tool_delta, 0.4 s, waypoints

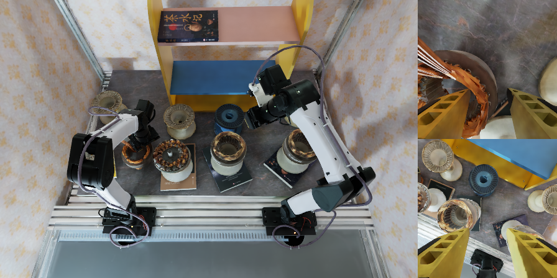R 163 667 448, -16 92 35, 90 0 43, 56. L -280 897 477, -10 99 14, 78 -1 63, 55. Camera 949, -1 87 48, 100 1 0

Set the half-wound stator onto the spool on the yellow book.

R500500500500500500499 L501496510503498499499
